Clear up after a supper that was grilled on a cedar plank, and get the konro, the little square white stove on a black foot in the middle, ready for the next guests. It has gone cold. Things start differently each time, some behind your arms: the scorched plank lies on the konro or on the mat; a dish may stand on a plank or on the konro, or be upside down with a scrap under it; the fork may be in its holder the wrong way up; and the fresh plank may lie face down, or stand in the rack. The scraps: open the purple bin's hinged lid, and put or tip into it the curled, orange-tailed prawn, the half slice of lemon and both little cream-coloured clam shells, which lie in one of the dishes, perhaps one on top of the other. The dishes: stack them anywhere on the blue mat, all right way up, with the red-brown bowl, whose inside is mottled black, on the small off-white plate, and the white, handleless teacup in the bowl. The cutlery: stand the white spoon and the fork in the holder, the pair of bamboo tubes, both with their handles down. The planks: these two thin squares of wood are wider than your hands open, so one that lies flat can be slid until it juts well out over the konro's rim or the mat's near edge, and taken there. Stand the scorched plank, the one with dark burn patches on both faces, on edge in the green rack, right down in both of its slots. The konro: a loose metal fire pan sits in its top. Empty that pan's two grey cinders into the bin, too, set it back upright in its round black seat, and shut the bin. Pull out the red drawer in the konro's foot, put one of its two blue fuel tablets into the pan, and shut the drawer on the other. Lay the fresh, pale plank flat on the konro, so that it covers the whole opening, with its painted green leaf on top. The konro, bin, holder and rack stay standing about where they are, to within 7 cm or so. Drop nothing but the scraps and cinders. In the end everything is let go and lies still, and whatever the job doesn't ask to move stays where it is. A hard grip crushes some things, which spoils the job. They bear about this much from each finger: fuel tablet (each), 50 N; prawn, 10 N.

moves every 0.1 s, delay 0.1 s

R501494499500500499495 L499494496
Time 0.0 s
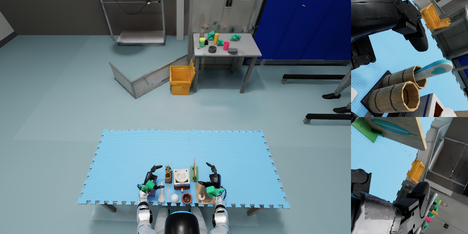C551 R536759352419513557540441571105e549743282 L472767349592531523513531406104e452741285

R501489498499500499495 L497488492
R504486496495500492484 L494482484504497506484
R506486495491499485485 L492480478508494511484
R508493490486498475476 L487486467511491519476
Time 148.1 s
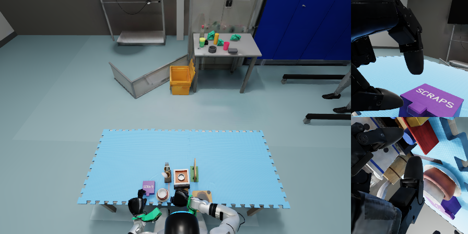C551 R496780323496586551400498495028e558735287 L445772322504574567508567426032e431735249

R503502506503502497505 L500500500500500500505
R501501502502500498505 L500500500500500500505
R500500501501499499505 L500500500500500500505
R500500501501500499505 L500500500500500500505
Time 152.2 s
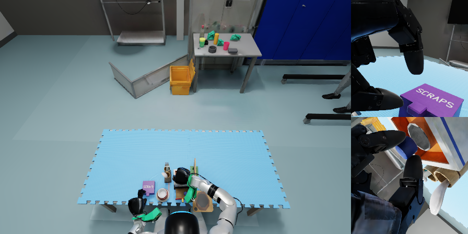C551 R501762347503586552400501504022e555723299 L445772322504574567508567426032e431735249

R500498501 L500500500500500500505
L500500500500500500505
L500500500500500500505
L500500500500500500505
R499502498498500501490 L500500500500500500505
R499505496495500502490 L500500500500500500505
R499509496495500502490 L500500500500500500505
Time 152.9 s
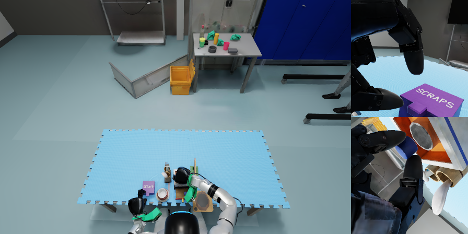C551 R502761348503586551400501504022e555723299 L445772322504574567508567426032e431735249

R499512497496500502490 L500500500500500500505
R500509498 L500500500500500500505
R501507497 L500500500500500500505
R501506497 L500500500500500500505
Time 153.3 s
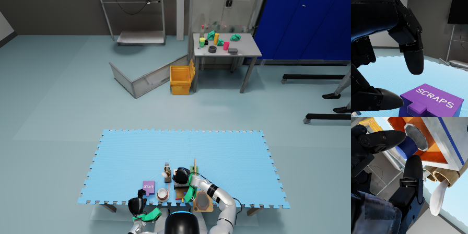C551 R501763348501587550400499504022e555723299 L445772322504574567508567426032e431735249

R501506497 L500500500500500500505
R501505497 L500500500500500500505
R501505497 L500500500500500500505
R501504498 L500500500500500500505
R501503498 L500500500500500500505
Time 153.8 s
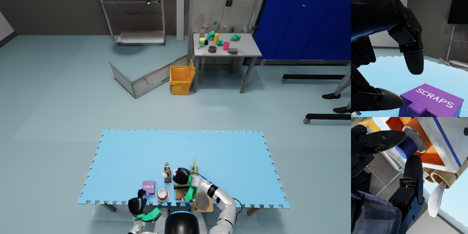C551 R501764347501587549400499504022e555724299 L445772322504574567508567426032e431735249

L500500500500500500505
hold
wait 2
R500499500500500500515
R500500500500500500515
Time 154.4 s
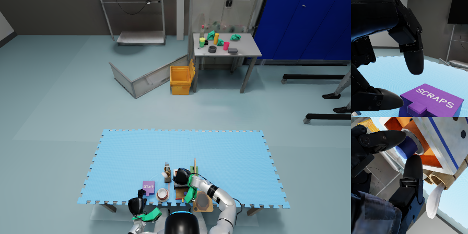C551 R501764347501588548400499504022e555724299 L445772322504574567508567426032e431735249

R500500500500500500510
R500500500500500500507
R500500500500500500506
R500500500500500500506
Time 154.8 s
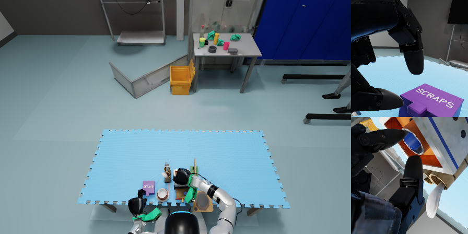C551 R501764347501588548400499504025e555724299 L445772322504574567508567426032e431735249

R500491495500500500505
R500482490500500500505
R499475483499500501505
R498473480498500502505
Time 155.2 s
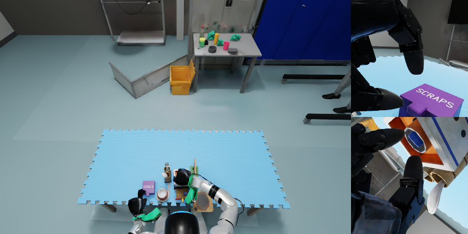C551 R502760344502588548400500504025e558723297 L445772322504574567508567426032e431735249

R498491467494500505506
R498508456491501508506
R499525451490502509507
R499532452492503509507
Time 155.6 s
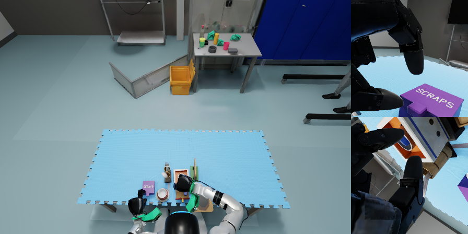C551 R502762329496593537400494506026e563726291 L445772322504574567508567426032e431735249

R499539462495503507506
R499542470497503505506
R499534485499502503505
R500528494500500500505
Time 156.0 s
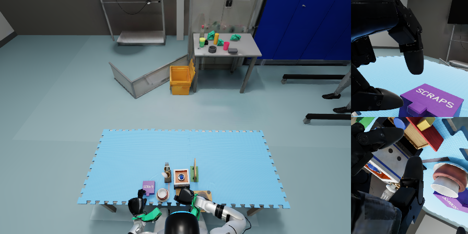C551 R502776317490595531402486511028e565733283 L445772322504574567508567426032e431735249

R500516498501499499505
R500509497500499499505
R499503496500499500505
R499503496500499500505
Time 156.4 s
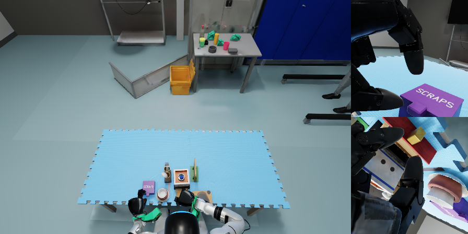C551 R503779318491594532402487511028e564735282 L445772322504574567508567426032e431735249

R499502495500499500505
R499502495500499500505
R499502497500499500505
R499501498500499500505
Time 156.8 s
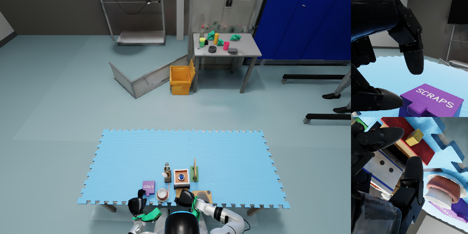C551 R503780317491594532401487511028e564735281 L445772322504574567508567426032e431735249

R499500499500500500505
R500500499500500500505
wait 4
R500507501
R500514503
R501518505
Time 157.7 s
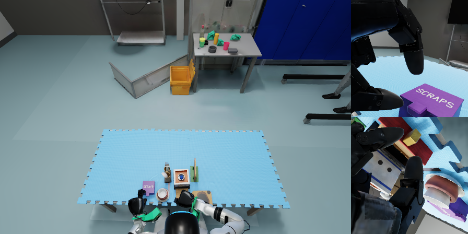C551 R502782317490594532402486510028e563736281 L445772322504574567508567426032e431735249

R501517506501501499500
R501511509507501499500
R500505513513502498500
R501501515516503498500
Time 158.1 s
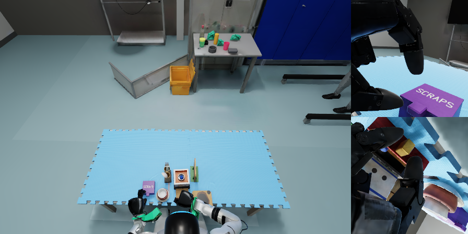C551 R502786320491592538402486511028e560738281 L445772322504574567508567426032e431735249

R501500516518503497500
R501500516518503498500
R501500516519503498500
R501500515518502498500
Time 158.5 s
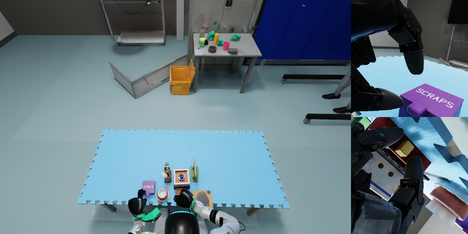C551 R502786325495582557402486511028e557740280 L445772322504574567508567426032e431735249

R501500515518502497500
R501500515514502497500
R501501514511502498500
R501501513506500499500
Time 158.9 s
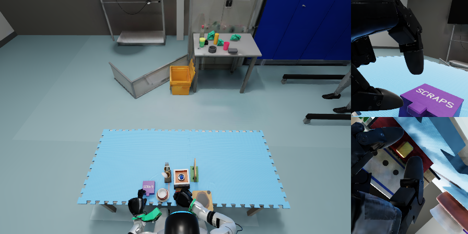C551 R502786330498571570402486512028e554742280 L445772322504574567508567426032e431735249

R501500514504500499500
R501498510
R500499505
R499499502
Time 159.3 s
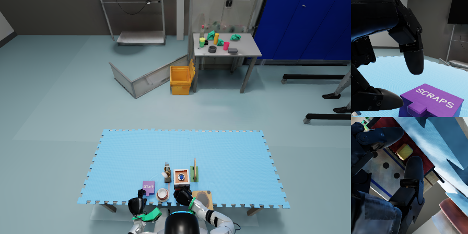C551 R502786332499569572401487511028e552743280 L445772322504574567508567426032e431735249

R500499502
R500499502
R499499502
R499499502
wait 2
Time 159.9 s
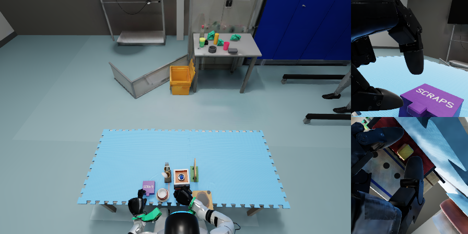C551 R502786333499569573401487511028e552742281 L445772322504574567508567426033e431734250

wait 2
R500493494 L503495501503504503500
R500487488 L506491502505507506500
R498484486496502502500 L520487504509514512496
R497486485493503503500 L532485506512518516500
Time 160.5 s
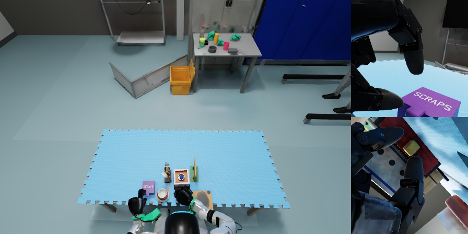C551 R502783331500570572402486513028e555742280 L447769322504571570498571429033e430734251

R502484483485509508500 L543487506513521518500
R507481480478514512500 L547490505513522519500
R514478481474516517500 L551491504511522520500
R519478483474517519500 L552493503509522521500
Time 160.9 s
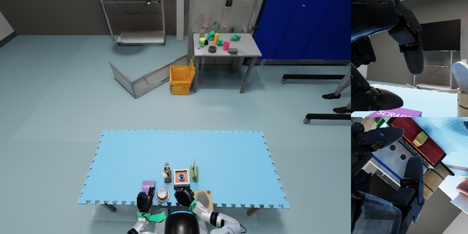C551 R505777325500584555407480530028e561739276 L463764326510560579465577447033e431736257

R526482486475518520500 L553493502508521521500
R529485489477518521500 L555492501507520520500
R531488488478519522500 L555492501506519521500
R530490485479520523500 L555492501506519522500
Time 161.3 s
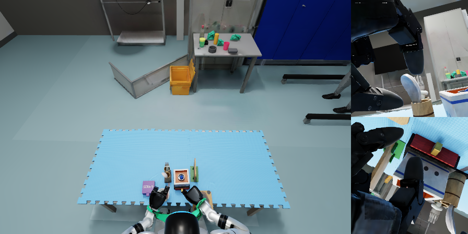C551 R517773321489595529423474558028e569735269 L481761328516556581435568466033e434737266

R528492483481520524500 L554492502505518523500
R529494484483521524500 L554493503505517523500
R529497484484522524500 L554495506504515525500e523503533
R529499485485523523500 L552497508505514526500
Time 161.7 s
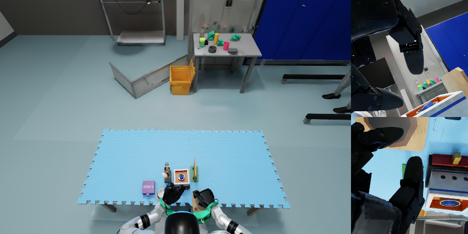C551 R527772314467594512451472583028e574731259 L501758330518555581413548486033e440738278

R528501485485524523500 L549501514506511528500
R528504485486524523500 L546503519506510529500
R527507485486526523500 L538508524506507527500
R526508485486526522500 L530513527506505525500
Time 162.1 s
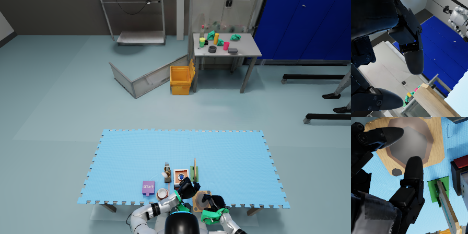C551 R536774308447585508481479596028e576728250 L516757335512554583402521501033e450737289

R523509485486527522500 L517513523505502519500
R522511484486528522500 L508510520505501513500
R519513484485529522500 L502504512503500506500
R517514484485529521500 L503498506502501502500
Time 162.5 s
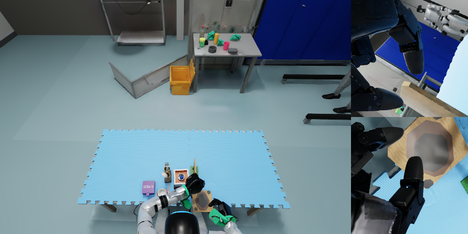C551 R544778302428567518523499597028e573728241 L521762343503551586400498505032e459734296

R513514485484529521500 L503495503
R512515484483529521500 L504494503
R509515485482529522500 L504494503
R507516486481529522500 L504493503
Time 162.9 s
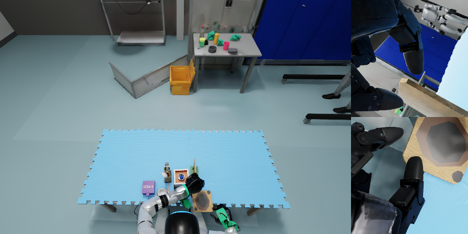C551 R547782299421551535553525581028e568730236 L522762343503551586400497505032e459733296

R504515488481529523500 L503495502
R503515488480528524500 L502497501
R501515490480527526500 L501498501
R500514491481527527500 L500498501
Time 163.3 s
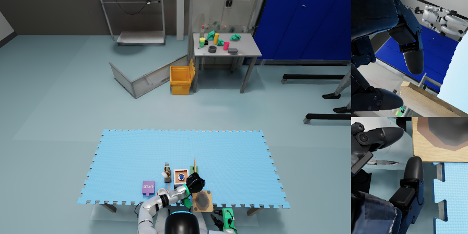C551 R548787297424537554564557551028e563734234 L522761343504550586400498506032e460733297

R499513493482526529500
R499511495483525530500
R499509496484522530500
R500506496486520529500
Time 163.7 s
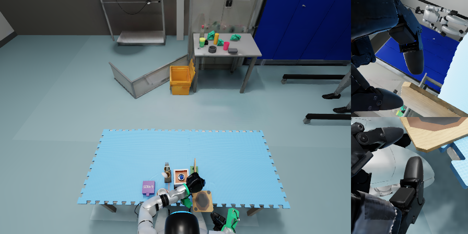C551 R547790298433523571550585519028e559738236 L522761344504550587400498506032e460733297

R502501497489518531500
R503497498491518533500
R502499497493516532500
R500502495496514530500
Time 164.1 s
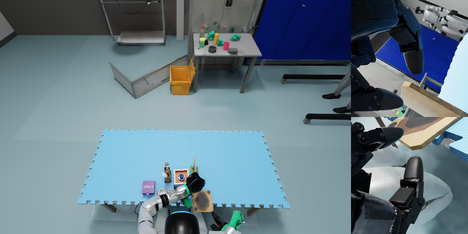C551 R548789300444508583518598503028e559740239 L522761344504550587400498506032e460733297

R498504495497509521500 Le500496503
R496505495498506513500 Le500496503
R497503495499503506500 L501502498
R498503494499501503500 L500503498
